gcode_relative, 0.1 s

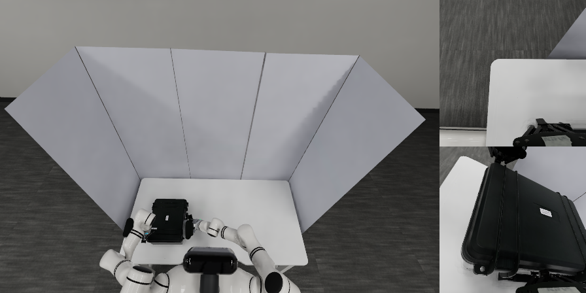R 391 178 103, 37 57 -73, 87 6 49, 0. L 277 407 120, -2 27 -96, 100 7 0, 0. Camera -79 -13 1413, 65 -1 -76, 3 -100 3

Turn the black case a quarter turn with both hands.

T1 G91 G1 X0.6 Y-0.9 Z0.4
T2 G91 G1 X0.1 Y0.6 Z0.4
